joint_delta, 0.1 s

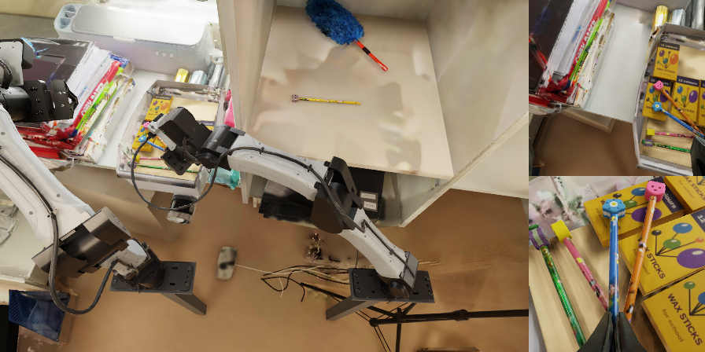R joints 66 140 136 -39 6 4, 279 273 163, 39 62 -68, 86 -51 2, 5. L joints 46 78 113 -88 25 29, 239 454 384, 69 10 -71, 14 -99 0, 98. Camera -161 29 825, 50 0 -87, 3 -100 2

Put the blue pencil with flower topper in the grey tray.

R501490476517502500495
